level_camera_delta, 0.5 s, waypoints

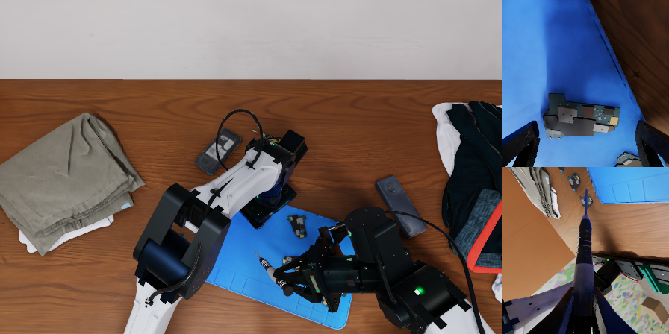R 53 648 140, -84 53 8, 39 71 -59, 15. L 35 816 325, 0 100 -2, 76 1 65, 75. Camera 837, 0 88 48, 100 0 0

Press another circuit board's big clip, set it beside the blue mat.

R500500500500500500485 L500505498500500502501
